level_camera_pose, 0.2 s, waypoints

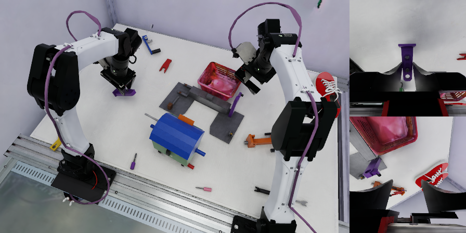R 317 657 555, 6 93 37, 70 -30 64, 87. L -190 719 570, -27 95 15, 55 3 83, 31. Camera 800, 1 85 53, 100 -1 0
R579664389506593537570470564087 L453680392473595515555503583031

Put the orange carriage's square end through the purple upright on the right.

R586670380513597520579478557088 L459677394492600503552502585000
